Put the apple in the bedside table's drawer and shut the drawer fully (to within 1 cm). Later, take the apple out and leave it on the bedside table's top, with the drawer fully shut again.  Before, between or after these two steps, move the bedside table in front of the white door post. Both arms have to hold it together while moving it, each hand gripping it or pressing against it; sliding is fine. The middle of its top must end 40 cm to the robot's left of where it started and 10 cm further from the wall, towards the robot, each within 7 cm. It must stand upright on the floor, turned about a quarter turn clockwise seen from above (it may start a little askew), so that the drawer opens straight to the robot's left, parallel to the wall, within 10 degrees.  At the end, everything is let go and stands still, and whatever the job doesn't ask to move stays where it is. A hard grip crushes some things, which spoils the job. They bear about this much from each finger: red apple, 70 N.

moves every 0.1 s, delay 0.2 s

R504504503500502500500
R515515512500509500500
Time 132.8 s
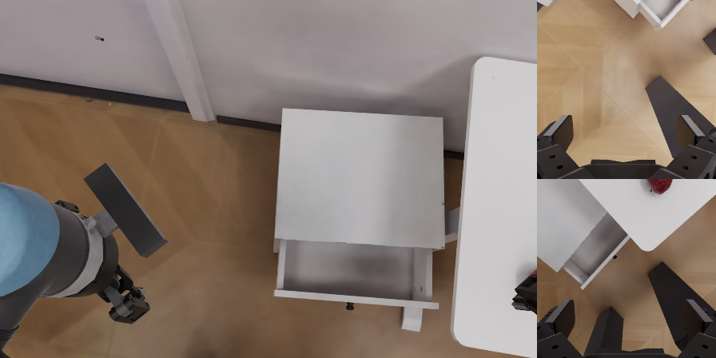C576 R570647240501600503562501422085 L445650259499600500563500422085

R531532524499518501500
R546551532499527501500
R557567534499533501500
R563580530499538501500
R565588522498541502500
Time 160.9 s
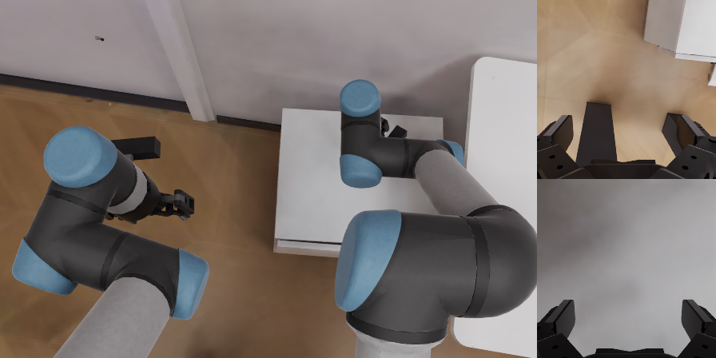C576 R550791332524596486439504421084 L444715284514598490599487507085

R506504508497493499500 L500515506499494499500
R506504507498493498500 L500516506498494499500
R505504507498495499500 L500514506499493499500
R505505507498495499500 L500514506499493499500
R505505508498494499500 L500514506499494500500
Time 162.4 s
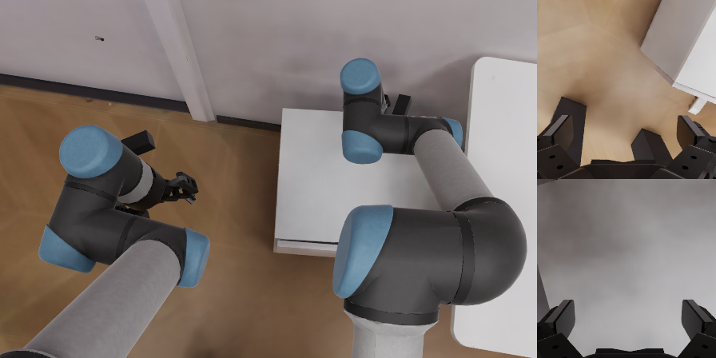C576 R558793346533594487466499406084 L444735291520597490592485536085

R506506509498494498500 L502515507499493499500
R505507506498495499500 L501513505499494499500
R505509506498495499500 L502513505499494499500
R504511507497494499500 L503514505499494499500
R505513509497493499500 L504516506499493499500
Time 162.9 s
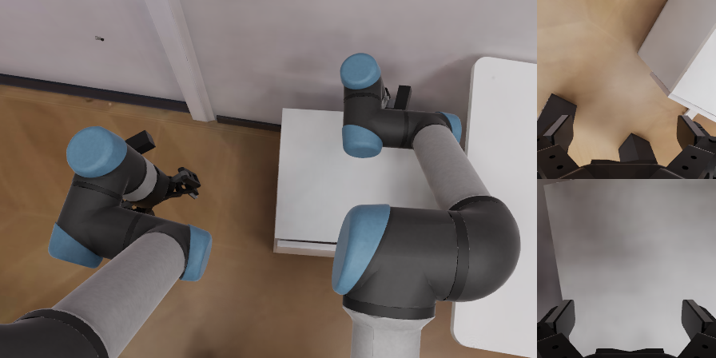C576 R561794350535593489475498403084 L445742294522597491588485545085

R505513509497493499500 L504516505499493499500
R505513508498493499500 L504516505499493499500
R505513508498493498500 L504515505499493499500
R504510506498495499500 L503512505499495500500
R503510504498496499500 L504512504499495500500
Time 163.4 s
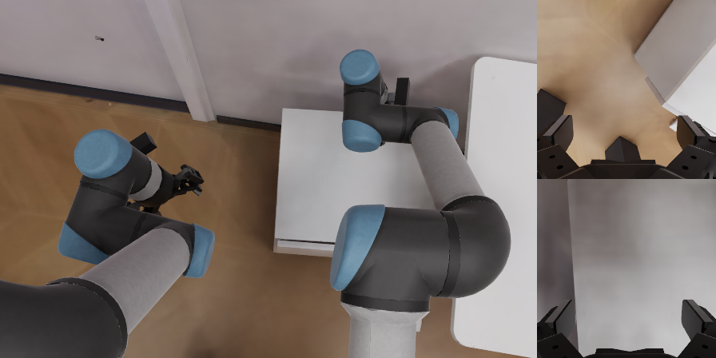C576 R563798355538592490485495401084 L446749296524597492582484555085

R502511503499497500500 L505513504499494499500
R502513503499496499500 L507515504499493499500
R502513504499497499500 L508515504499493499500
R502513503498497499500 L508515504499493500500
R501513503498497500500 L508516504498493499500
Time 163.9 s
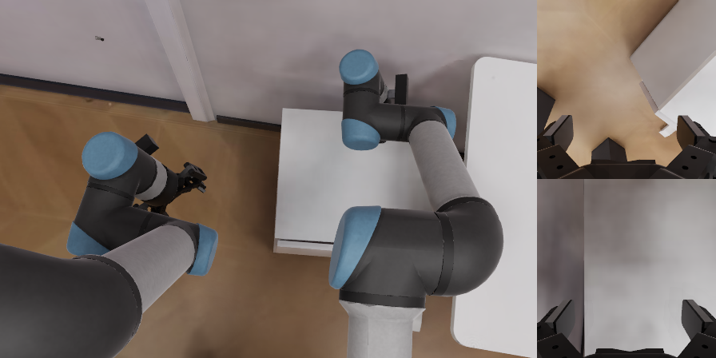C576 R565802358540591491491494401084 L448754297526596493577485563085

R500510502499497500500 L506512503499495499500
R500507500 L507512502499495499500
R500505498 L508512502499495500500
R500505497 L510515502498494500500
R500505497 L511514502499494499500
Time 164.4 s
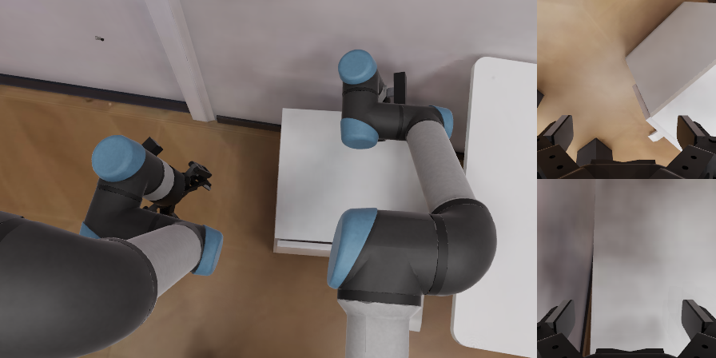C576 R565804360540591492494493400084 L451760298527596493570485570085

R500504497 L511514502499494499500
R500502498 L511514502499494499500
L510513501499494500500
L511512500499494499500
L512512500499495499500
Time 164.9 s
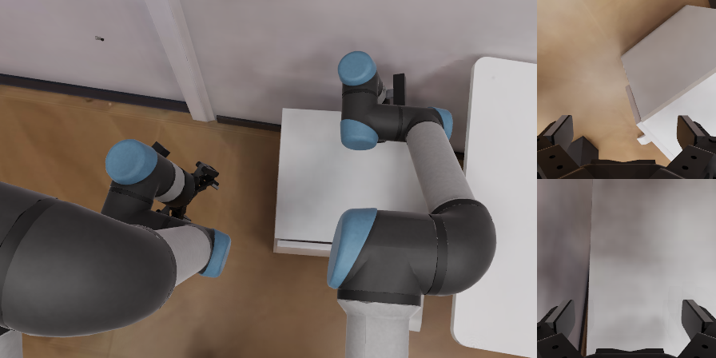C576 R565805359540591491494493400084 L455766299528596495563486577085

L513513500499495499500
L513512500499494500500
L513512500499494500500
L513512500498494499500
L513513500499495499500
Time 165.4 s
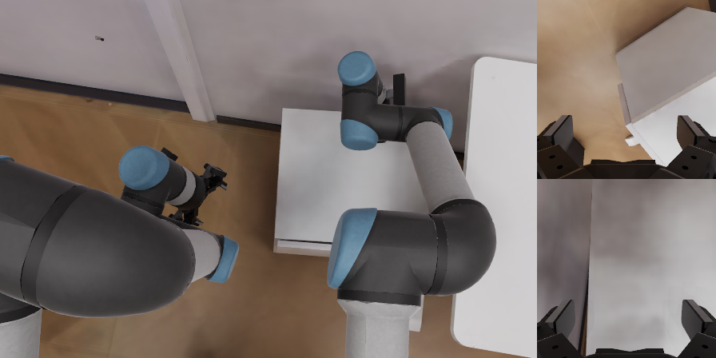C576 R565805359540591491494493400084 L461771299530595496555486582085

L510510500499496499500
L511509500499496500500
L512509500499495500500
L515511499499495500500
L514511498499495500500
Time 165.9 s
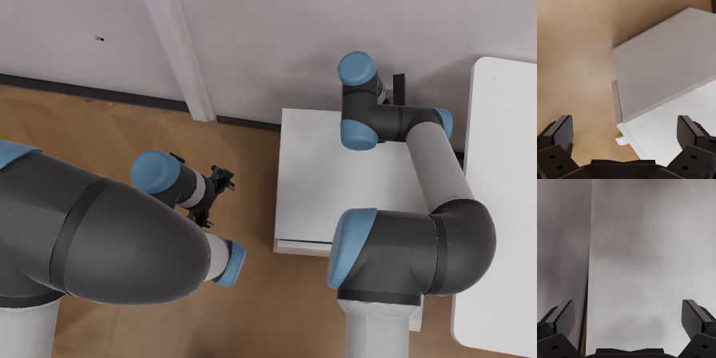C576 R565805359540591491494493400084 L465775299531595497549487586085

L514510499499495499500
L514510499499495499500
L515511499499495499500
L513510498499496500500
L513509498499496500500
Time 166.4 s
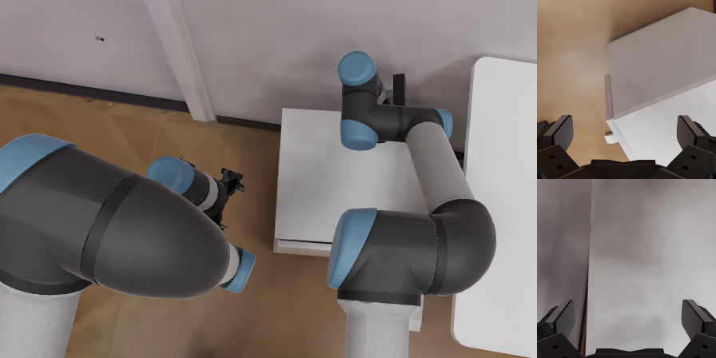C576 R565805359540591491494493400084 L472780299532595498541488590085

L513509499500496500500
L515510499499495500500
L515510498499495500500
L515509498499495500500
L515510498500496499500
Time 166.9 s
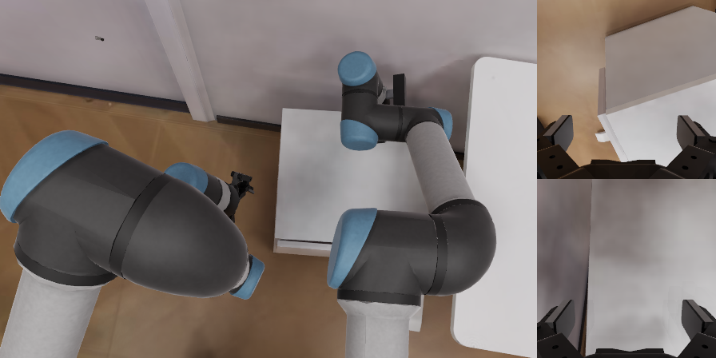C576 R565805359540591491494493400084 L478784298532595499534489593085

L515510498499496499500
L513509498499496500500
L513508498499496500500
L513509498500496500500
L515510498499495499500
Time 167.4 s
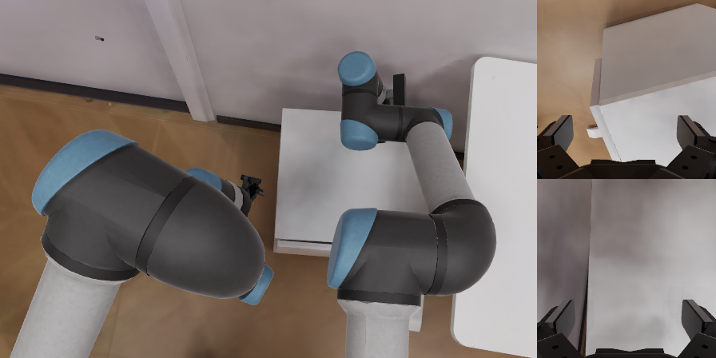C576 R565805359540591491494493400084 L484787297533594501528490595085

L515510498499495500500
L515510498499495500500
L515510498499496500500
L515510498499495499500
L513509498499496499500
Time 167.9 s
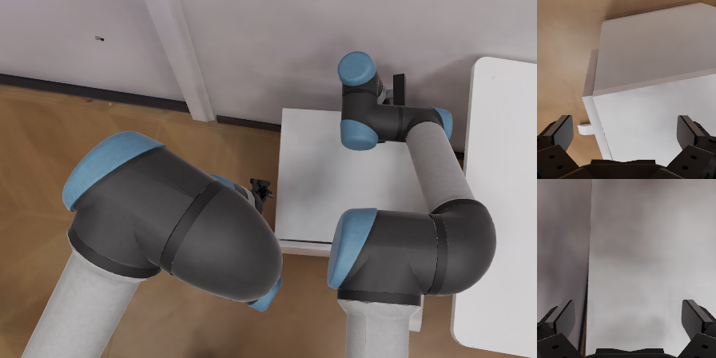C576 R565805359540591491494493400084 L490791296534594502520491597085

L512509498499496500500
L513510498499497500500
L514511498500496500500
L513511498500496500500
L511510498500496500500
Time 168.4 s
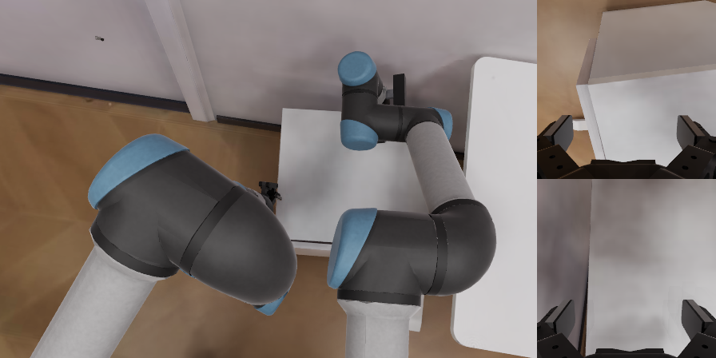C576 R565805359540591491494493400084 L496795296534594503514492599085

L510509498499497500500
L510508498
L509507499499498500500
L508507499
L507507498500497500500
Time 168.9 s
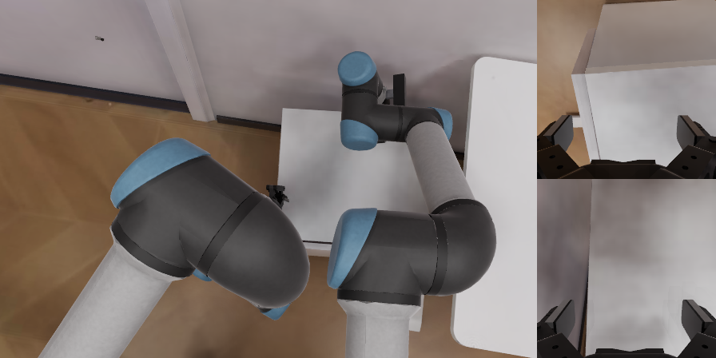C576 R565805359540591491494493400084 L500798295534594504510492599085

L505505498
L504505499
L503506499
L504507499
L503506499
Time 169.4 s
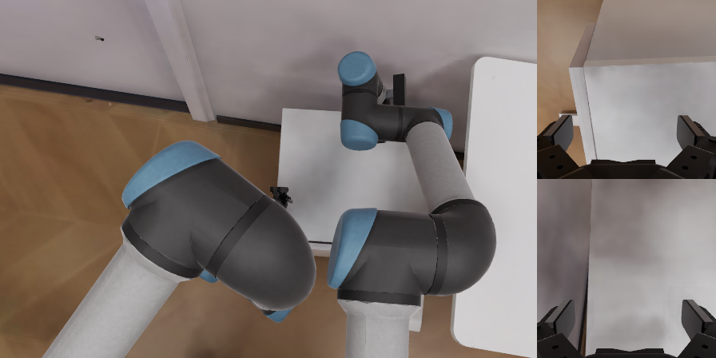C576 R565805359540591491494493400084 L502800295534594505507492599085

L503505499
L503505499
L503505499
L502505499
L502505499
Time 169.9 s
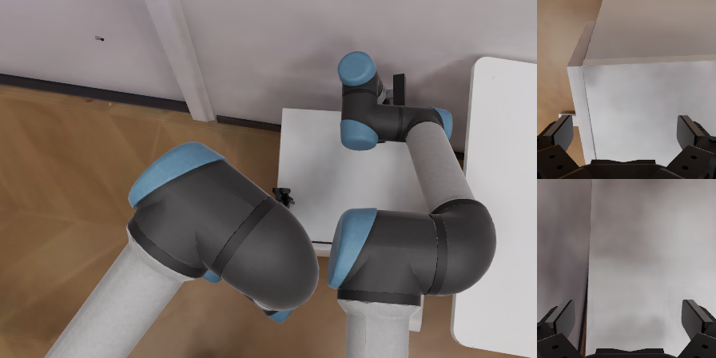C576 R565805359540591491494493400084 L504802295534594505507492599085

L502504499499499500500
L502504499
L502504499
L502504499
L502504499
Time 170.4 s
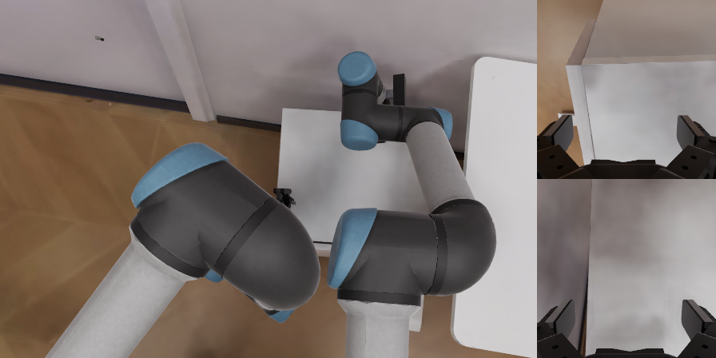C576 R565805359540591491494493400084 L504803294534594504506493600085

L502504499
L502504499
L502504499
L502504499
L502504499
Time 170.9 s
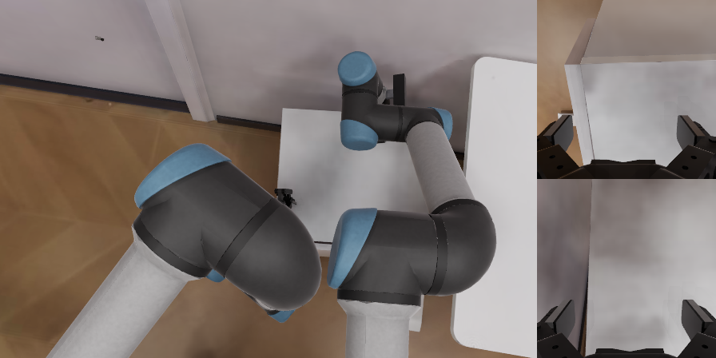C576 R565805359540591491494493400084 L505804294534594504506493600085

L501503499
L501502499
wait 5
R500505500 L500505501
R500509499 L500509501
R500512499 L500512502
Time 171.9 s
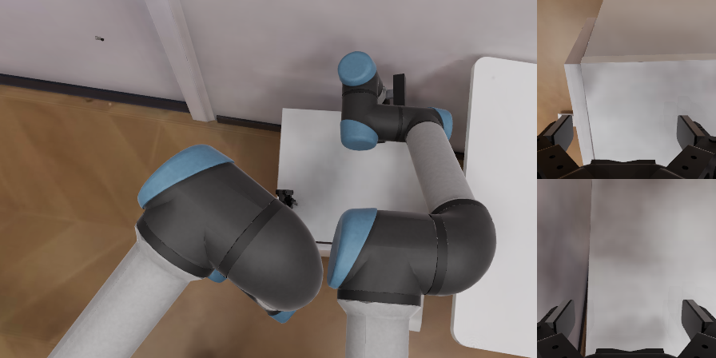C576 R565805359540591491494493400084 L505805294534594504506493600085

R499513498 L499511502
R499513498 L500511503
R500514498 L499512502
R500514498 L499512503
R499514498 L499512502
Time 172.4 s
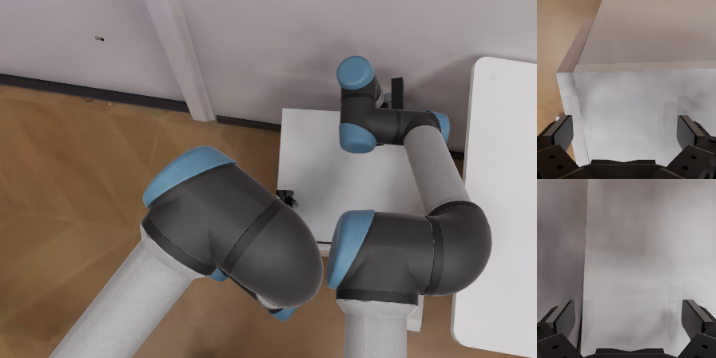C576 R565810358540591491494493400084 L506810295534594504506493600085

R499510497 L499507503
R500505498 L499503503
R499504496 L498500503
R498505495 L498500504
R498505495 L498499504
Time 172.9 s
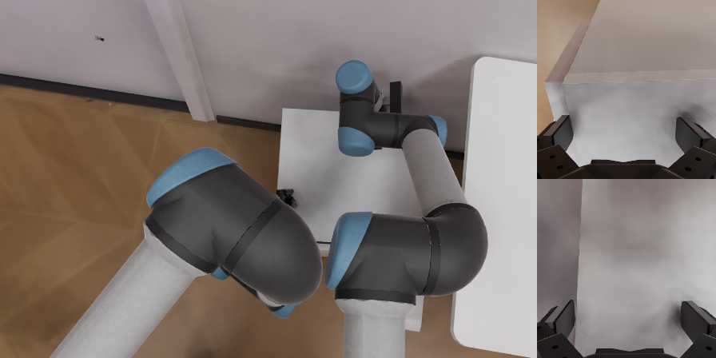C576 R565813358541591491494493400085 L506814296534594504506493600085

R498506495 L498499504
R497506493 L498498505
R496507491 L497498505
R496508490 L496498506
R495509489498501500500 L495497507501501500500
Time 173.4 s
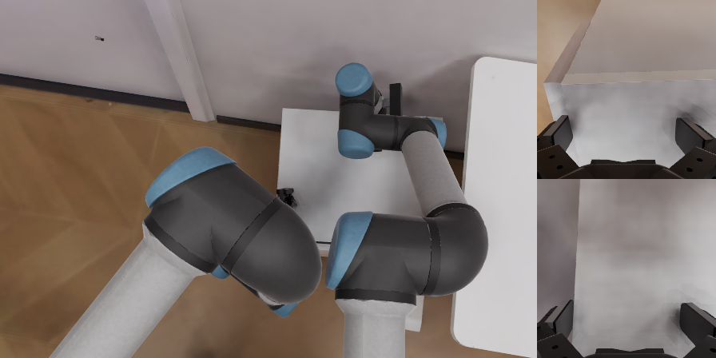C576 R565814357541591493494495400085 L506814296534594503506494600085

R495509488497502500500 L494497507
R494508488497502501500 L493497508501501500500
R494508487497501501500 L493497508501501500500
R494508487497501501500 L492497508502502500500
R494508487497502501500 L492496509
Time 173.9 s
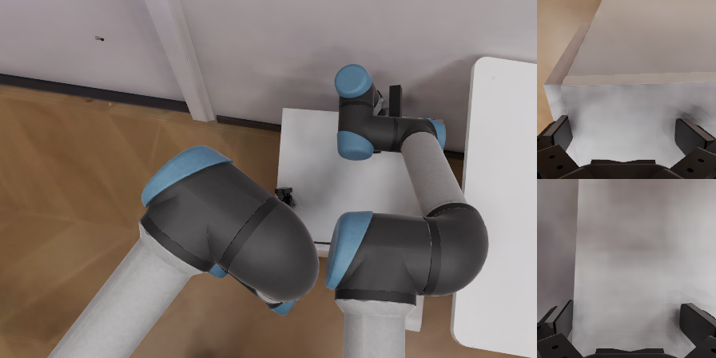C576 R565814356541591492492495400085 L504814296534594502509495599085

R493508487497502501500 L492496509502502500500
R493508487497502501500 L492496509
R494508487497502501500 L493496509501502500500
R493508487497502501500 L493495510501502499500
R493508486497502501500 L493495510
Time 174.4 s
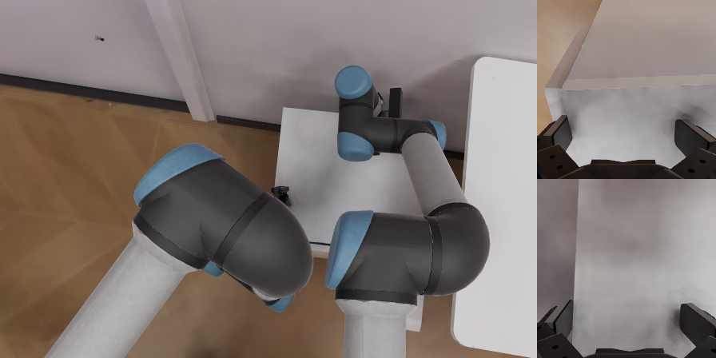C576 R564814355540591491488495401085 L502814296534594501512494599085

R493507486497502500500 L493495510502502499500
R493507487497502500500 L494495511
R493507487497502501500 L494494511502502500500
R500500500500500500500 L500500500500500500500
R500500500 L500500500500500500500
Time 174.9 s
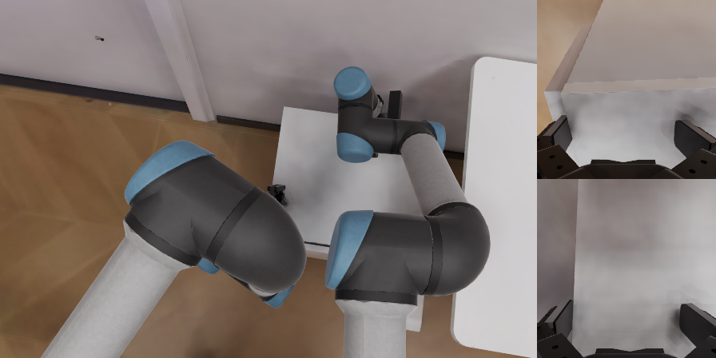C576 R564814353540591489484495401085 L499815295534594498516496599085

R502501504
R499504498 L500500497
R499503500
R499503497
R499502499
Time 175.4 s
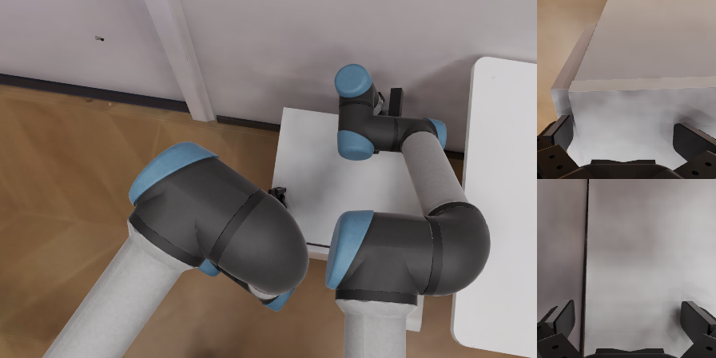C576 R564813354541591490485496401085 L500815295534594498516496599085

R499503498
R499502499
R499502498
R499502498
R499503496498500501500 L499497502502499503500
R499503495496499501500 L499495503504497505500
R500502495497499501500 L499494504504498507500
R500501498 L500495504503499508500
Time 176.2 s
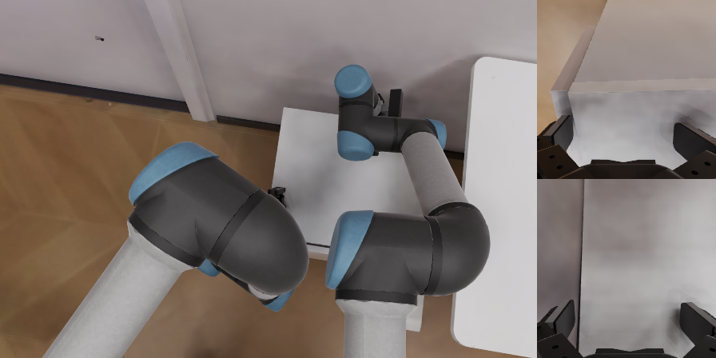C576 R564814353540591488485493401085 L499815295531595501515495599085

R500500498 L501497504501500505500
L502498503
R500501497 L503499502
R499502496 L502499503
R499503494 L502499503
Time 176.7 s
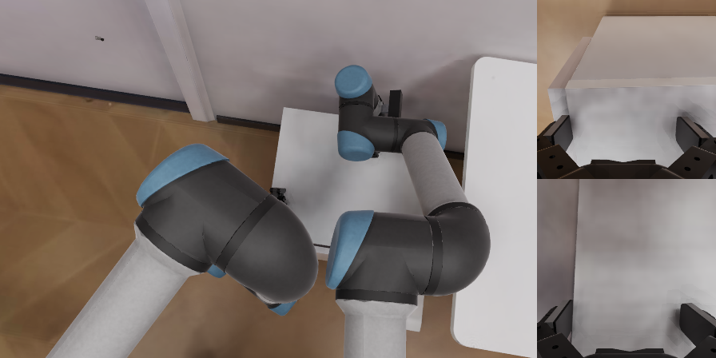C576 R564814353540591487486493401085 L498814297525597503514493599085

R498504493 L502499504
R498505492 L502498505
R497506491 L501498505
R496507489498501499500 L500498506
R495507487 L499497507501501500500
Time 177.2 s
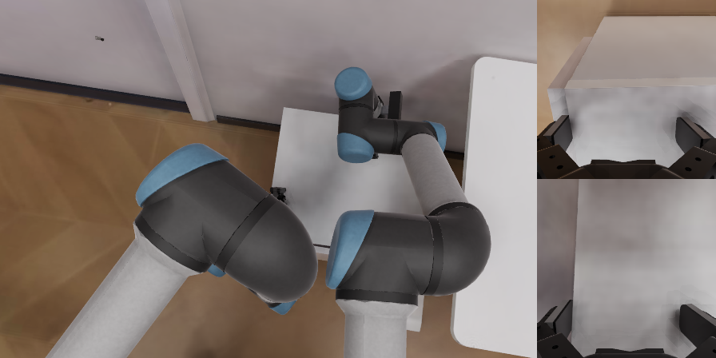C576 R564814353540591489486494401085 L498814297525597502514494599085

R495507486497502499500 L498497508
R495507487497501500500 L498497508502502500500
R494507487497502500500 L497497509
R494506487497501500500 L497497509502502500500
R494506486497502499500 L495497509502502500500
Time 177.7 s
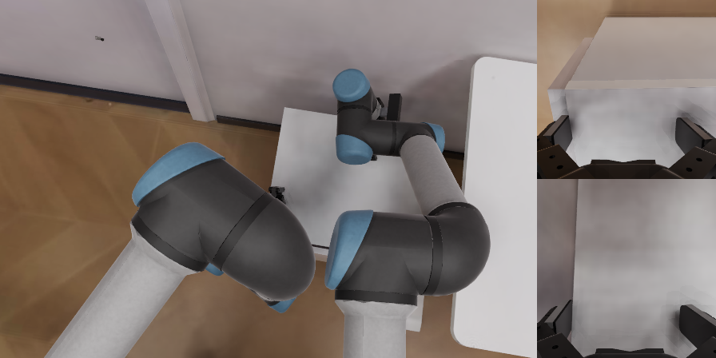C576 R564814351541590488483495402085 L497814297525597501517494598085

R493506486496501499500 L496497509502503500500
R493506487497502499500 L496496510502502499500
R493506487497502500500 L496496510502502499500
R492506487497502500500 L496496510
R492506487497501501500 L496496510502502500500
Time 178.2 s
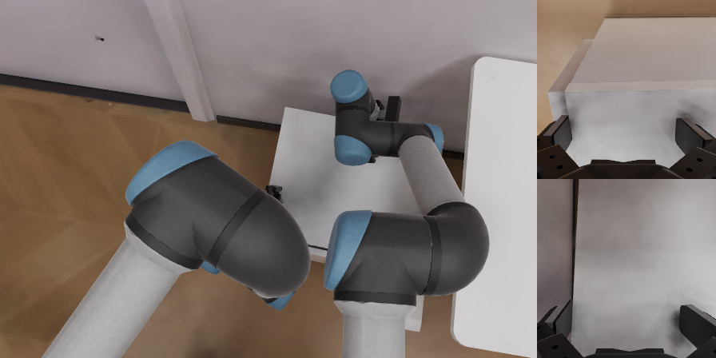C576 R563814349542590486479495402085 L494814297525597500520495598085

R492506487497501501500 L496496510502502500500
R500500500500500500500 L500500500500500500500
R500500500 L500500500
R500501500 L504499497
R497504495 L503499501
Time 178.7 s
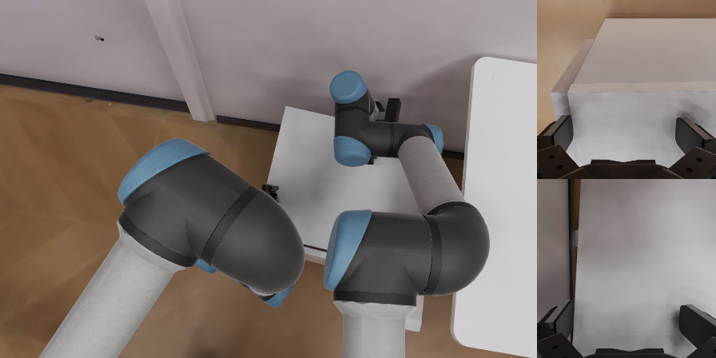C576 R563814349542590486477495403085 L492814297525597500522495597085

R499501498 L502499501
R499501498 L502499501
L502499501
L502499501
hold
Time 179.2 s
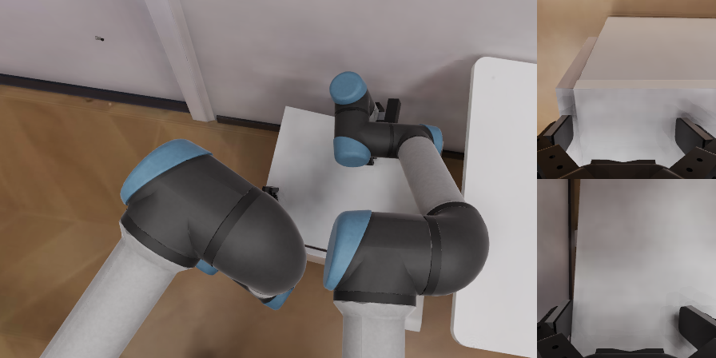C576 R563814348542589485477495403085 L493814297525597500521495598085

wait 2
R500499501499500501500 L501500502502501503500
R500499502498499501500 L501500502504502505500
R500497502 L500500502504501508500
R501496500 L499501501502500508500
R501496499 L499501502500499505500
R501497499
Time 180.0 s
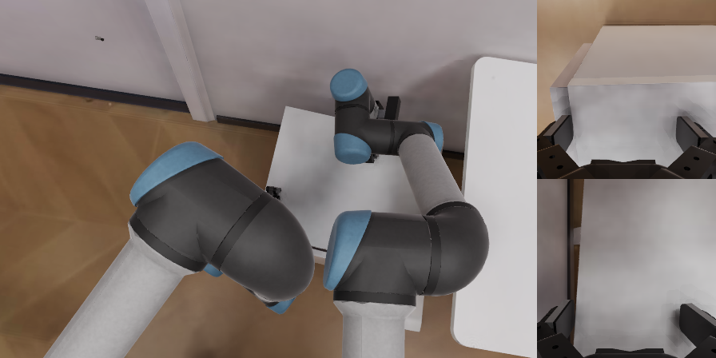C576 R563814348541590484478492403085 L493814298517599504523493597085

R501499498 L500500502
R500500497 L500499502
R499501496 L500499503
R499502495 L500498504
R498503493 L500498504
